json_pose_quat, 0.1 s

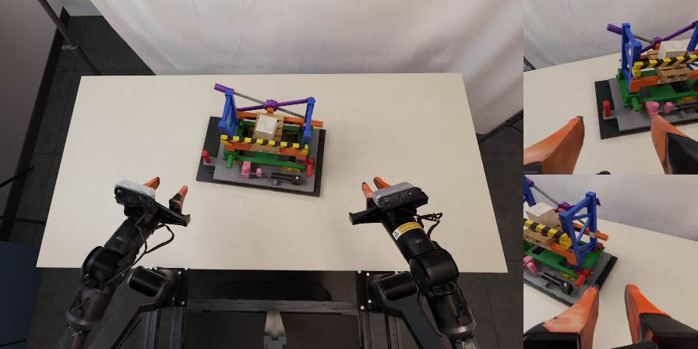R 218 -229 290, 83 23 -50, 29 -96 4, 26. L 211 232 293, 83 -26 -50, -30 -95 0, 59. Camera 2 -3 980, 33 3 -94, 2 -100 -3
{"right": {"position": [0.218, -0.229, 0.290], "rotation": [0.057, -0.856, -0.136, -0.496], "gripper": 0.026}, "left": {"position": [0.211, 0.232, 0.293], "rotation": [0.075, 0.855, -0.132, 0.496], "gripper": 0.059}}

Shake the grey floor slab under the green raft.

{"left": {"position": [0.214, 0.232, 0.296], "rotation": [0.074, 0.850, -0.130, 0.504], "gripper": 0.060}}
